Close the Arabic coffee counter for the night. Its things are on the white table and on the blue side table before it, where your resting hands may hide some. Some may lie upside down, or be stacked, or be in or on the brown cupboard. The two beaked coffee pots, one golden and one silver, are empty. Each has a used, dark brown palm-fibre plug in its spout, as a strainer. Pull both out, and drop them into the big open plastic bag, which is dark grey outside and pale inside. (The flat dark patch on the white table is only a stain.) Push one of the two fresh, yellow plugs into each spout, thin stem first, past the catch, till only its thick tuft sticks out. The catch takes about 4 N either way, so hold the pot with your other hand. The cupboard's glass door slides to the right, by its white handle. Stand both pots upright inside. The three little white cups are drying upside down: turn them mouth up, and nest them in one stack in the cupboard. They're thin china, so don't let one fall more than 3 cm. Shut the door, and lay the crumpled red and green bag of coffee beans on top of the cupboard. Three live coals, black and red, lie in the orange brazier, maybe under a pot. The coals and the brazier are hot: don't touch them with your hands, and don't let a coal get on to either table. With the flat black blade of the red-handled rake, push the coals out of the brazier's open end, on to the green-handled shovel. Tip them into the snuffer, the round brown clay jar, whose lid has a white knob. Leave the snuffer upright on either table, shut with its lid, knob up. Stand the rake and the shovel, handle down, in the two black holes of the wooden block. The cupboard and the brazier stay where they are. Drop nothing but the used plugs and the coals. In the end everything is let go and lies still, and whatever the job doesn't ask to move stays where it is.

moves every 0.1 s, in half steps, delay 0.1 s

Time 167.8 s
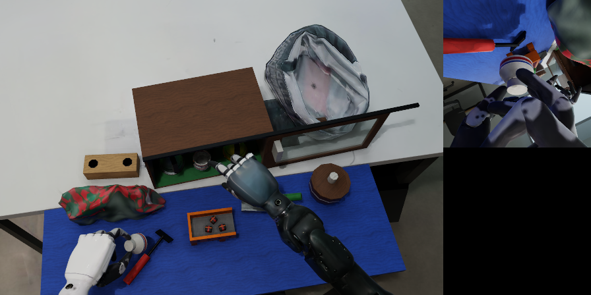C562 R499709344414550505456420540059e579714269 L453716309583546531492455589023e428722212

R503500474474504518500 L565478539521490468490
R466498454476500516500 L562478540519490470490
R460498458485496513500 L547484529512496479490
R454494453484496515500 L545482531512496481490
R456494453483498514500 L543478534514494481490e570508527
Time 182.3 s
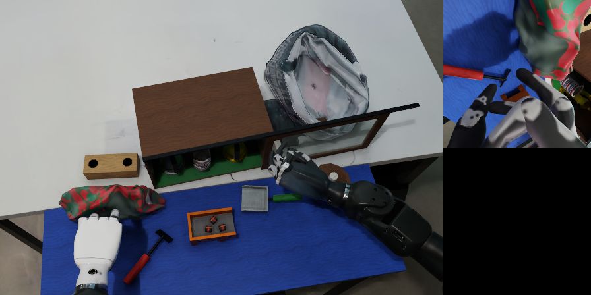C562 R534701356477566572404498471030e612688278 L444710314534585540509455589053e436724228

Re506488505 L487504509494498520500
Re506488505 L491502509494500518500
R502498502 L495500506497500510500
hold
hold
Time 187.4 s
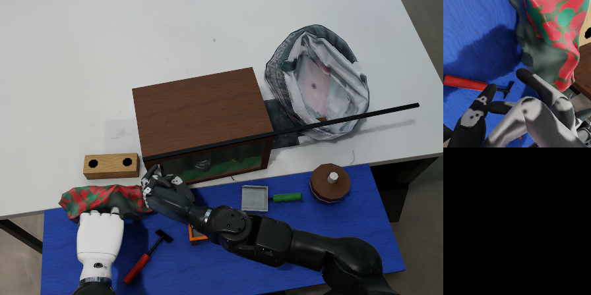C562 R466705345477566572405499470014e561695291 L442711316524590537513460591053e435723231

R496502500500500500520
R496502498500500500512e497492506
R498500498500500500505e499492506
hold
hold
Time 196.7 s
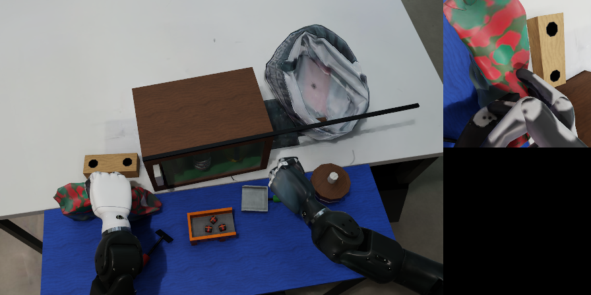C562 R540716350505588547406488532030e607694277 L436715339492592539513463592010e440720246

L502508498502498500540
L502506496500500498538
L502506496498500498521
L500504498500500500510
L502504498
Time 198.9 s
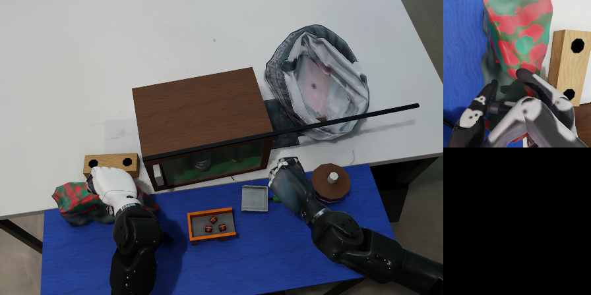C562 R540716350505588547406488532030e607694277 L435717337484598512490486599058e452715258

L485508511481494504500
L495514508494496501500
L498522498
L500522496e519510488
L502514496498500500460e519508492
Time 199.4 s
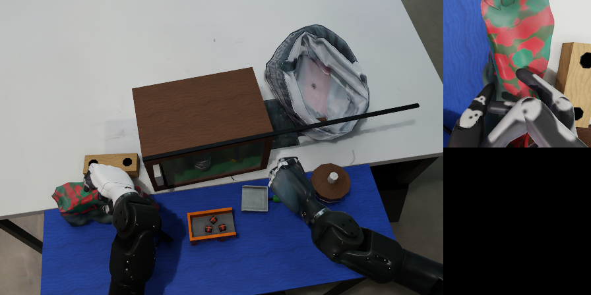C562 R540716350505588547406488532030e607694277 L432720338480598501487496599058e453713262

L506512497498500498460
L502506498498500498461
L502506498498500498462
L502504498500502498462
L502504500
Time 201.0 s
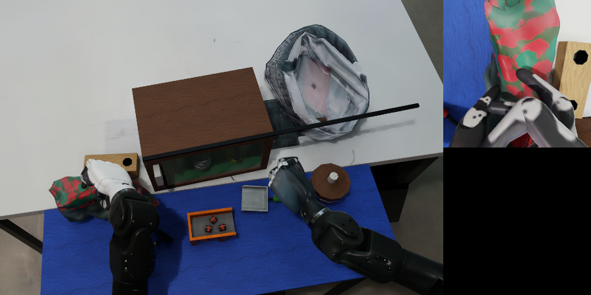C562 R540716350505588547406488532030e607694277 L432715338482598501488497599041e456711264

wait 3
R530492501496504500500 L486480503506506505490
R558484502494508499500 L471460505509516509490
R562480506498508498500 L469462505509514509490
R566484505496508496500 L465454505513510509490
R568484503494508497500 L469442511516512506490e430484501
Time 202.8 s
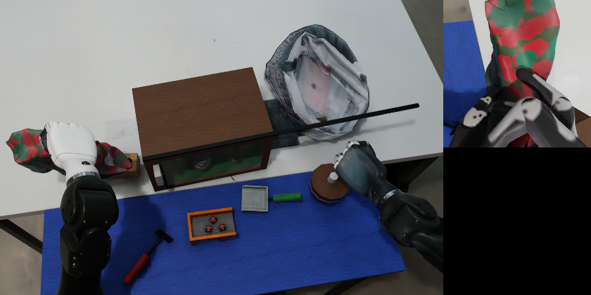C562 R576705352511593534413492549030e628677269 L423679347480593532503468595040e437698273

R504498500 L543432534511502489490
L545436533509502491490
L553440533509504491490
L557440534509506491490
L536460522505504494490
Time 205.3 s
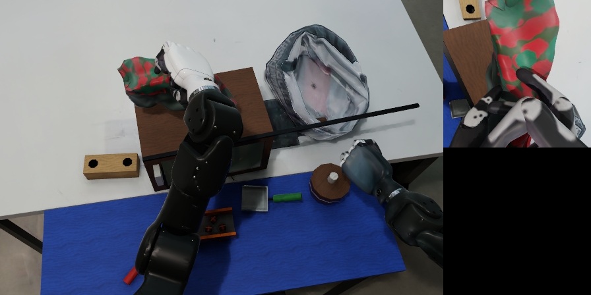C562 R578704352512593534413493550031e629675269 L479662374488595529508472596039e480667291

L529520511496500504490
L523528512496498504490
L519534512493498505490
L517526508494500503490
L510518505
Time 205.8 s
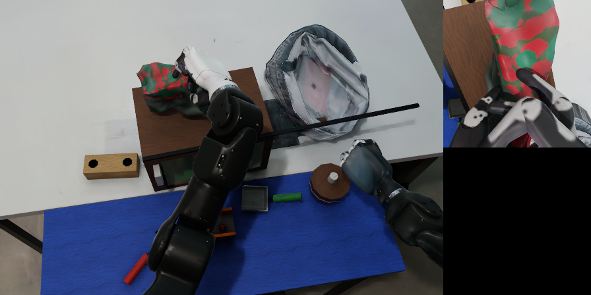C562 R578704352512593534413493550031e629675269 L485671377483596522508479598039e485663291

L502514502
L500516502500498500490
L498520502
L500514500
L502512500
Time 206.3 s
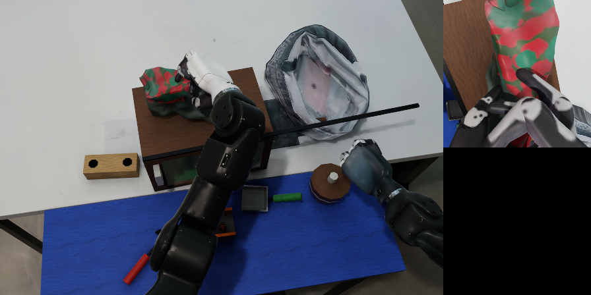C562 R578704352512593534413493550031e629675269 L485674378483596521507480598039e486663290

L502514502
L502514502
L502508500500500500536
L502506500500500500536
L500506500500500500525
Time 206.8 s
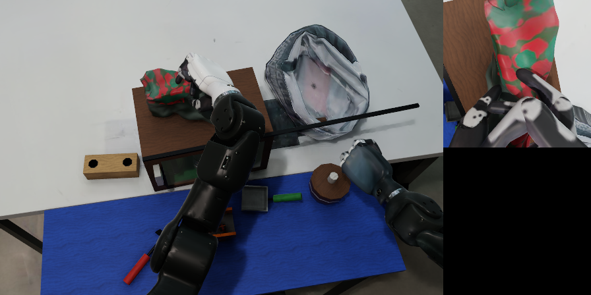C562 R578704352512593534413493550031e629675269 L485675378483596522507479598052e486664290

L500504500500500500506
hold
hold
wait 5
R485514492487502509500 L500478502
R467526487476504516500 L500456502
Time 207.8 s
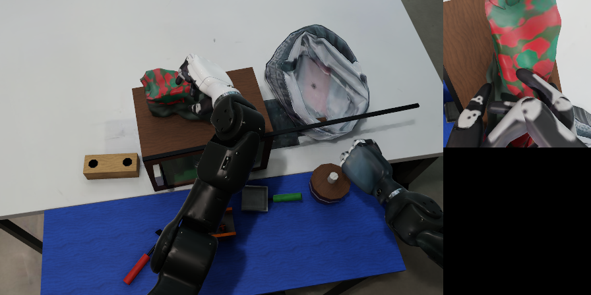C562 R578705352511594532414493550031e628676269 L485676378483596522507479598066e485664290

R455530484472504517500 L498436502500508502500
R449526485472504519500 L498430502500518502500
R449526485472504519500 L490446497500528500500
R451528487472504519500 L489462493500534502500
R467532493483502512500 L481482486498534502500
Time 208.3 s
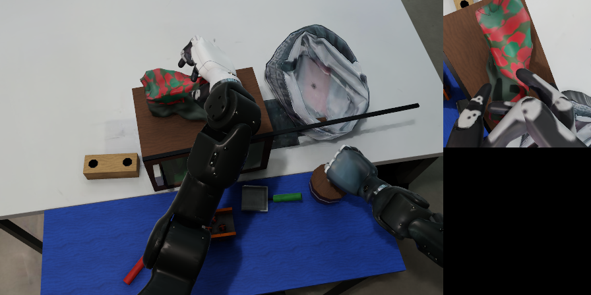C562 R569713347498600507417494556031e624678273 L488662378485596525525480595066e482662292

R482534500493500505500 L480494482496534502500e431530507
R492532499 L476500480498534504463e421528506
R496528498 L464500476501532510463
R496518496498500500473 L467510473499532508485
R496510498500500500473 L463512472499530510500
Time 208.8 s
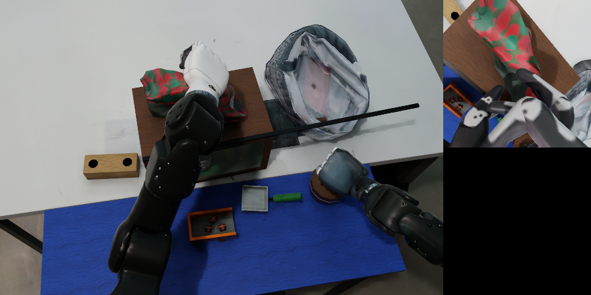C562 R566718347494600502418493557024e621681274 L488661372494596526556482581032e465668293

R498504500500500500491 L457518470499530512500
R498504498498500500491 L457522466499532512500
R498504498498500502491 L457528464499532514500
R498504498 L456532461499532514500
R500482500 L458534458497532514500
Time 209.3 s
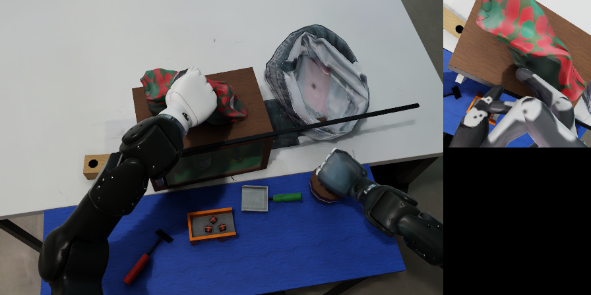C562 R565719347494600503418494556018e621682274 L484667363497597525580487559032e438667290

R500458500 L456536457497532514500
R502464502 L458540456496532516500e396440458
R501476506 L459544452494532516500
R504488504 L459540452494532516500
R502492502 L463542450495532514500e436420459
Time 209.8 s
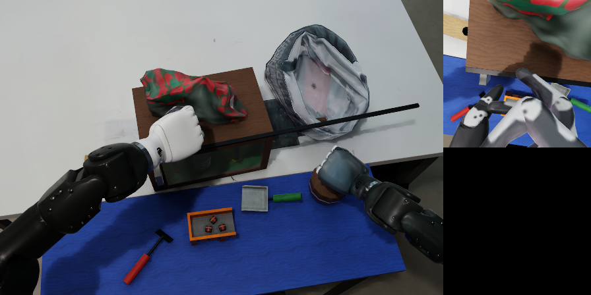C562 R565716346493600501418494556018e621680275 L479678350497598522595497530032e415657281

R502492502 L471526471497518512500
R502492500 L471524471497516512500
R502494500 L482532460495528510500
R502496500 L483528468495520510500e485444484
L473532471495518512500
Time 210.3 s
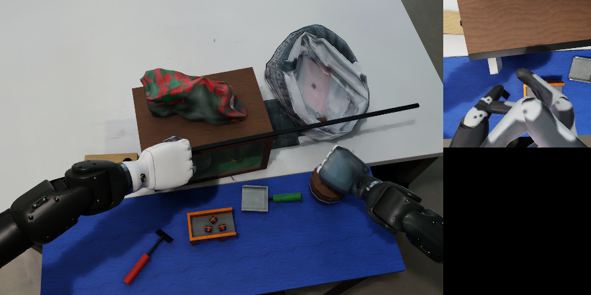C562 R565715346493600501418494556018e621680275 L475688340494598517600504507032e406644275

L482534462495528510500
L483528468495520508500
L481536468493518509500
L486544460491526509500e508468501
L485536468493520509500e510468503
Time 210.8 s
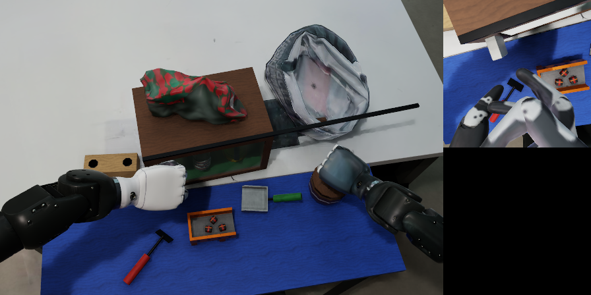C562 R565715346493600501418494556018e621680275 L472697331493599513599509486032e405637273

L482538474493520509500
L485544468493528507500
L487540471491520505500
L483548468489520507500
L481554466489526507500e519498516
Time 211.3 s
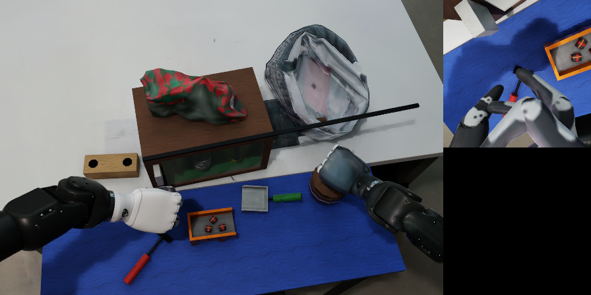C562 R565715346493600501418494556018e621680275 L469707322490599509592513464032e407635275

L485548470491520507500e520494518
L484546474491520507500
L488542477493524505500
L488542479493520505500
L490532483494510503500e524496516
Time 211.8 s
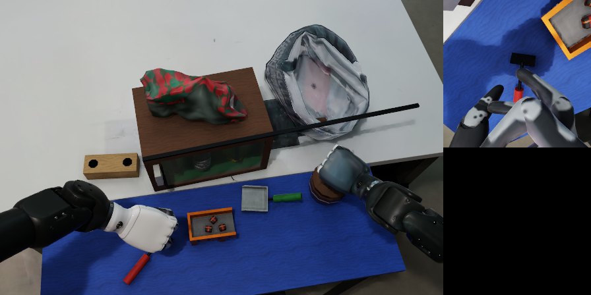C562 R565715346493600501418494556018e621680275 L465718315486599504583514446032e411636278

L493524489496508502500e528490519
L491520491498512504500
L493518493498512504500
L493518493498508504500
L495516493498506502500e525492515
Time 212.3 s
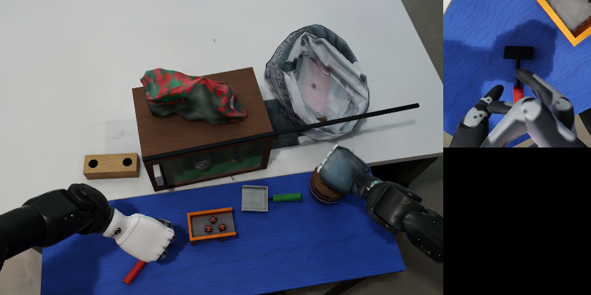C562 R565715346493600501418494556018e621680275 L463724312485599502578513439032e415637281

L495514493498506502500e526490517
L492512495498508504500
L496508498498506502500
L498508498
L498506500
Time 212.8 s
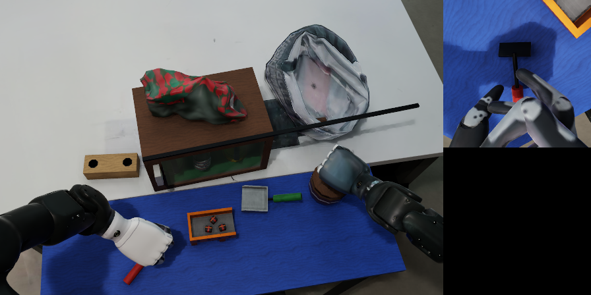C562 R565715346493600501418494556018e622680275 L463727310484599500575512435032e419637283

hold
hold
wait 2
R513492475500502500490
R525482450500504502490
R524488458
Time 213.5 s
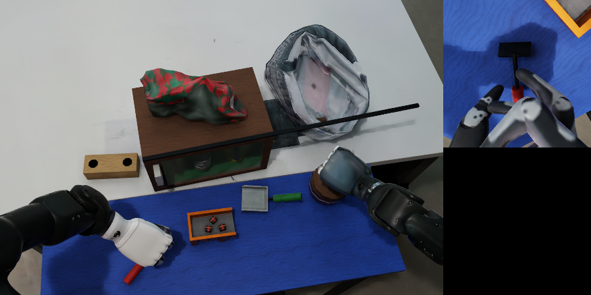C562 R565712344492600502418493556018e623679274 L462728310484599500575512435032e419637284

R533502451
R534504439500506498490
R537506435500506498490
R535522433
R535534433498504498490
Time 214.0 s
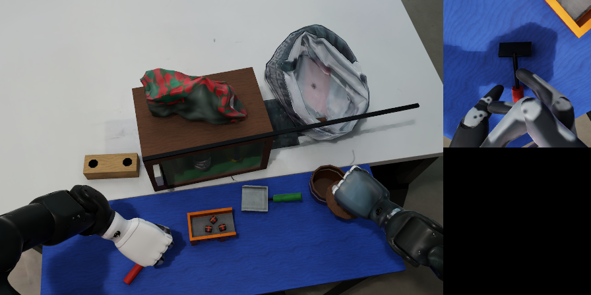C562 R572711330492600504420492559018e631677263 L462728310484599500575512435032e419637284

R531538435496504500490
R528548438496504500490
R528554442498504500490
R521556446494504499490
R519554454494504499490
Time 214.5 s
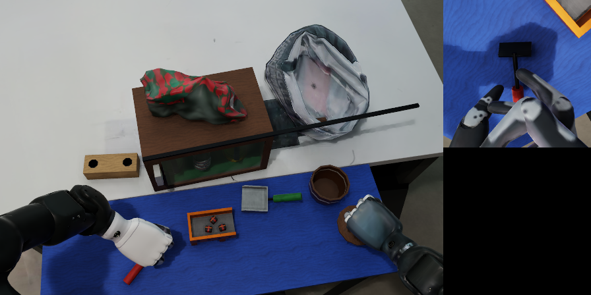C562 R577719319492600504421491561018e636678251 L462728310484599500575512435032e419637284

R512544465e502524458
R509540471e500524464
R504530478496502502490
R502528484
R499522492
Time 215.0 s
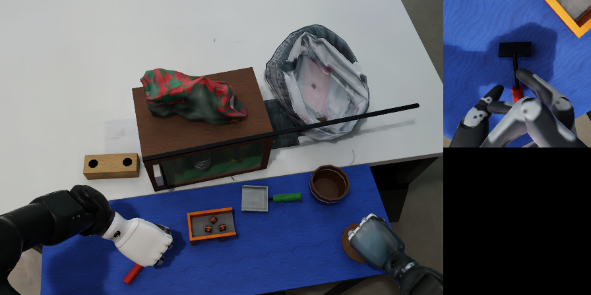C562 R580727312493600502422493563018e637682244 L462728310484599500575512435032e419637284

R497522492
R497520494498500502490
R498516496
R496514498
R496516498
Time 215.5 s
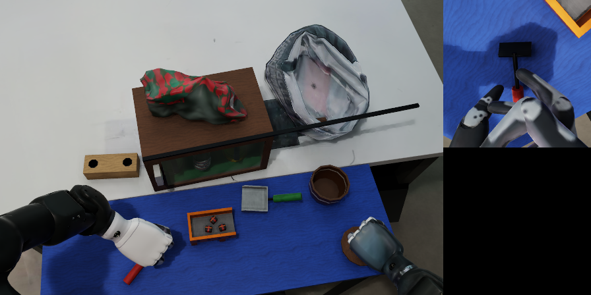C562 R581730311493600502423494563018e637683242 L462728310484599500575512435032e419637284

R496516498
R496510498500500502521
R496506500500500502521
R496504500500500502512
R496504500500500500505
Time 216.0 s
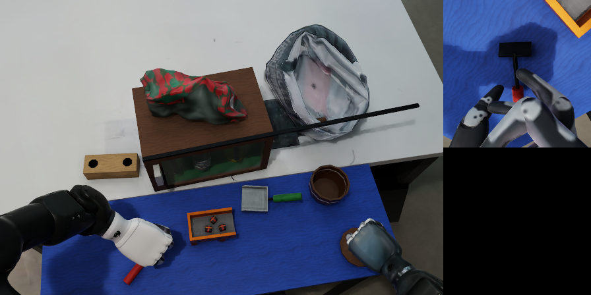C562 R581732311493600502423494564028e636684242 L462728310484599500575512435032e419637284

R496504498
R496502498
hold
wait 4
R502480500
R504460500
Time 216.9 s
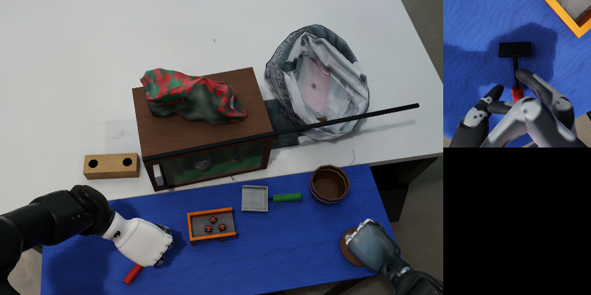C562 R580732311493600501423494563029e636685242 L462728310484599500575512435032e419637284

R493454509507506507500
R486452523517512514500
R463466528518514520500
R445476533520514524500e446586499
R447486525512508519500e446582495
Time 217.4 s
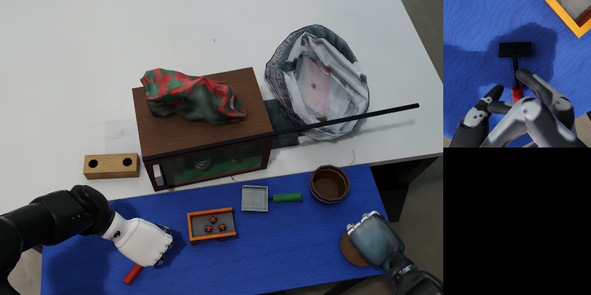C562 R577722315485598513430480568029e634687242 L462728310484599500575512435032e419637284

R440496522512508523500
R433500528516510526500
R447500523510508521500
R445506523510508523500e423574486
R442506534518512526500e402586478
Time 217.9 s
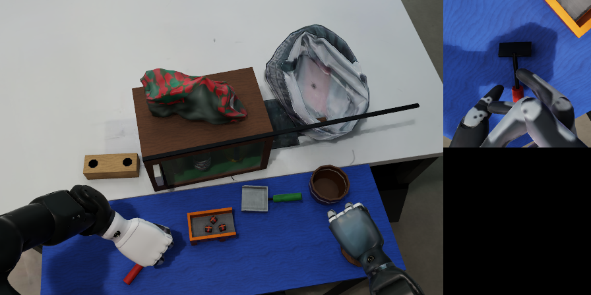C562 R566720322472592527440461570029e620704242 L462728310484599500575512435032e419637284

R424524533517514532500
R421536528513512531500
R442526520508510523500
R452522519506510519500e404548476
R456516522508510517500e400544474
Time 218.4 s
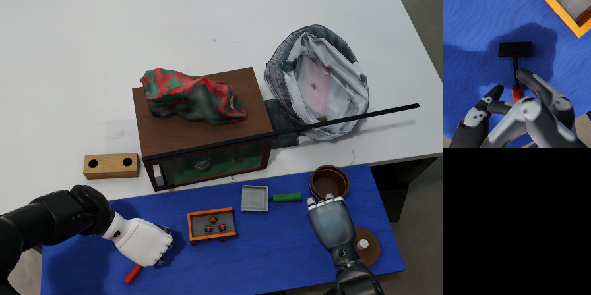C562 R553724331460581543456441568029e600719239 L462728310484599500575512435032e419637284

R452524513504508519500
R455520510502504516500
R473512509503506510500e437518486
R481508510503506508500e437516484
R477510506503506512500
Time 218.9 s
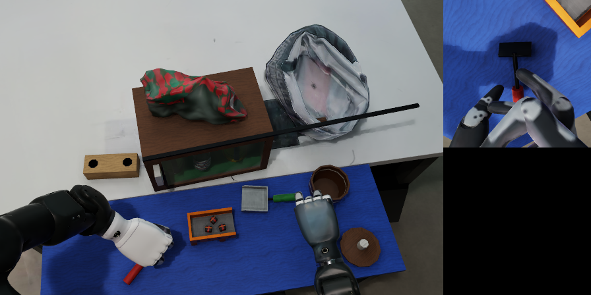C562 R547727335456574551466434567030e584725235 L462728310484599500575512435032e419637284

R479512506501506510500
R485510507501506508500
R487506509503506508500e449508489
R489506509505506509500e445506487
R484508502501504508500
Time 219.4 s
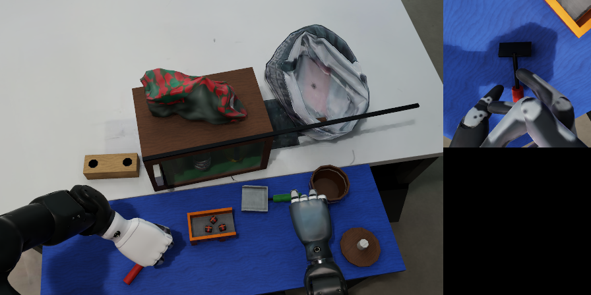C562 R544728337454569555474430566030e574727233 L462728310484599500575512435032e419637284

R486508499
R496500500
hold
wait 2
R493508509
R486516517
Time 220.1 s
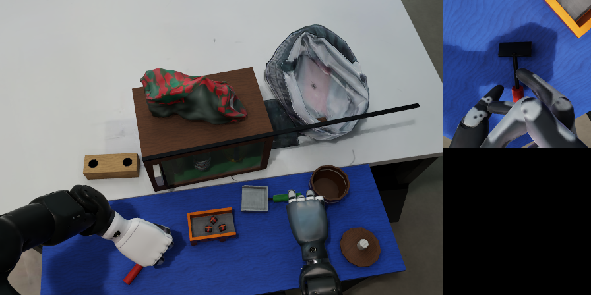C562 R542730337453568556476429567030e570728232 L462728310484599500575512435032e419637284

R486518519
R488510517
R493502511502500500468e478500504
R495498506502500500468e482500500
R494496503502500502489
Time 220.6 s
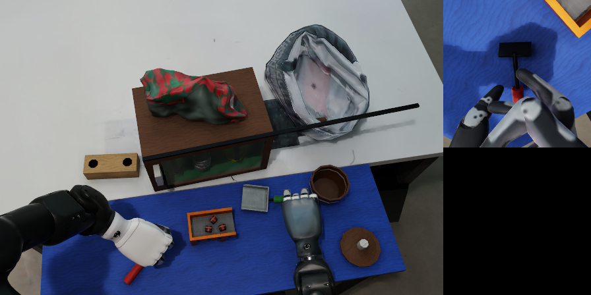C562 R541734340454569555476430567015e567728234 L462728310484599500575512435032e419637284

R496496502500500502488
R498496502500500500488
R498484502
R500474502
R500460502
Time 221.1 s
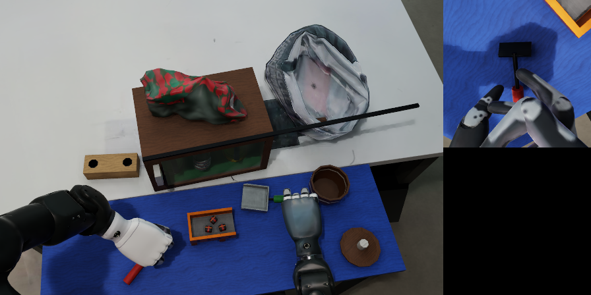C562 R540732340453569555477430568015e566728234 L462728310484599500575512435032e419637284

R500454502
R500466504
R500484504
hold
hold
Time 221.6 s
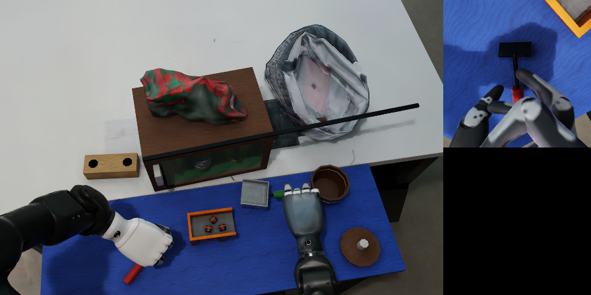C562 R540726340453568556477429567015e567727235 L462728310484599500575512435032e419637284

hold
R496510481500484496490 L491504491486500501500
R489518465503474494490 L483510484474496501500
R502520464503480492490 L481514488478496504500
R509518467499484492490 L485514488482498502500
R503508470498484496490 L487512489484498500500
R503504474500486496490 L489514489486496501500
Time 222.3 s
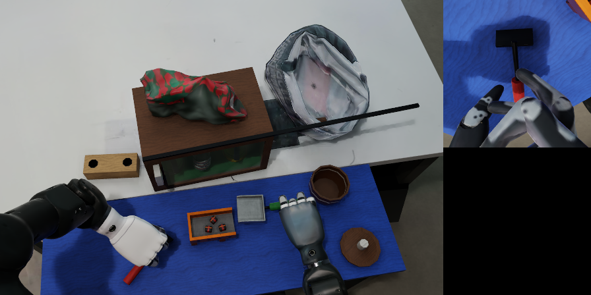C562 R537729334447570548463430561015e574727232 L459729308483597485575502434032e421640285

R502504478500490496490 L491512489488498501500
R500504480500492498490 L493510491488498501500
R501502486 L497506494492498501500
R501506492500496500490 L498504496e508500505
R500512496 Le510494505
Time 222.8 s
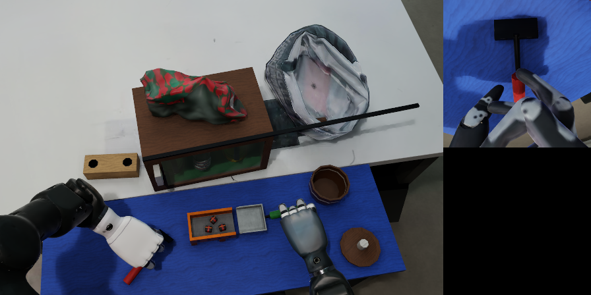C562 R537729330445571544458431559015e578727229 L457731306483596476577497436032e422644286

R500516496
R502516496
R500508496
R500502498
hold
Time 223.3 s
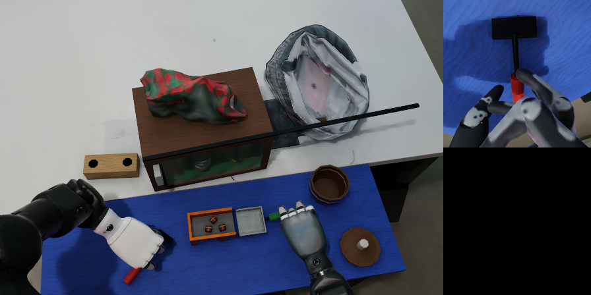C562 R537732330445571543457431558015e579727229 L457732305483595475577497436032e422644286

hold
L498514498
L496528498502502500500
L497532494
L497528492
L498516496500500502468
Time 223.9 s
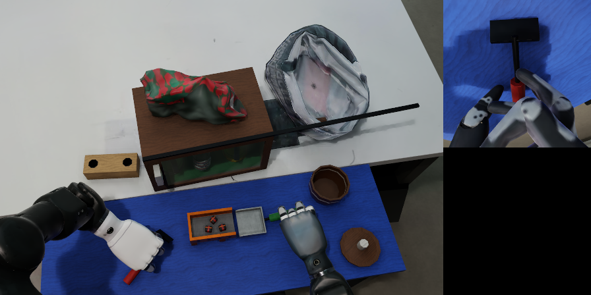C562 R537732330444571543457431558015e579727228 L456735305483595476576497435032e422647286

L498508498500500502468
L500504500500500500487
L500502502500500500487
L500502502500500500487
L500490500
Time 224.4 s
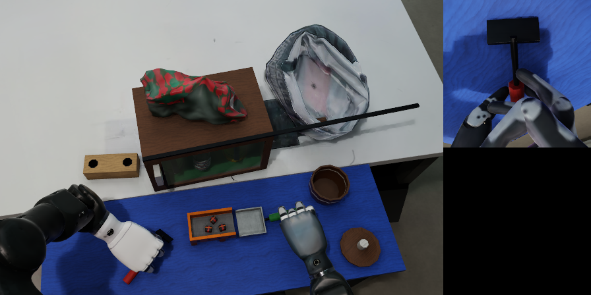C562 R537732329444571543457431558015e579727228 L456736305483595475576497436016e422647286

L500478500
L500464502
L498456504
L496468504
L498484504
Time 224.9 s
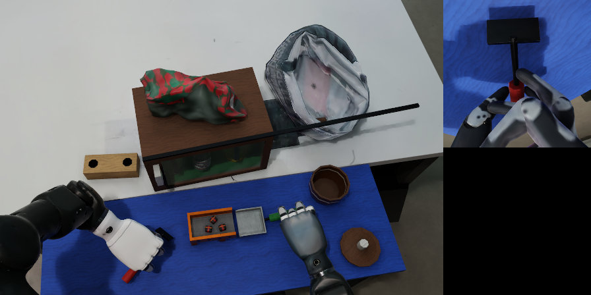C562 R537732329444571543457431558015e579727228 L457731305483596476576497435016e422644286

L498496502
hold
hold
L509490491493488493490
L520482484487476485490
L520480480484470482490
